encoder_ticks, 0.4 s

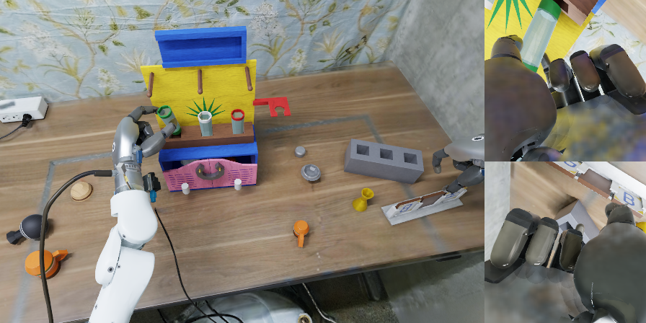R joints -116 -65 54 -108 -25 10 36, 401 -533 152, -7 -13 -99, -97 25 3, 41, tips -56 -135 236, -55 -187 237, -22 -139 139, -2 -145 133, 13 -153 127. L joints 55 15 19 -112 19 23 17, 640 95 253, 59 -74 -32, 79 62 0, 28, tips -52 151 217, -53 192 218, -21 150 135, -3 156 125, 14 163 110. Camera 108 26 793, 57 -12 -82, -20 -98 0
725,1307,2658,815,1766,2160,2454,41,-56,-135,236,-55,-187,237,-22,-139,139,-2,-145,133,13,-153,127,2677,2220,2267,769,2264,2311,2245,28,-52,151,217,-53,192,218,-21,150,135,-3,156,125,14,163,110

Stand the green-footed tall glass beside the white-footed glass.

691,1288,2633,817,1568,2176,2368,44,-56,-135,236,-55,-187,237,-22,-139,139,-2,-145,134,13,-153,127,2677,2220,2267,769,2264,2311,2245,0,-52,151,217,-53,192,218,-21,150,135,-3,156,126,14,163,110
